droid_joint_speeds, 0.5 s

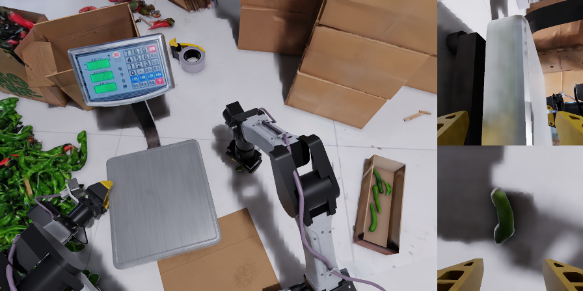R joints 7 132 94 -54 0 66, 417 -133 66, -3 1 -100, -86 -52 3, 47. L joints 34 141 77 -2 76 -12, 448 295 82, 62 -75 -23, -2 -31 95, 68. Camera 97 23 896, 44 -11 -89, -28 -96 -2

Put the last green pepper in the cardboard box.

[0.00, 0.00, -0.01, 0.01, 0.00, 0.00, 0.49, 0.00, 0.00, 0.00, 0.00, 0.00, 0.00, 0.28]
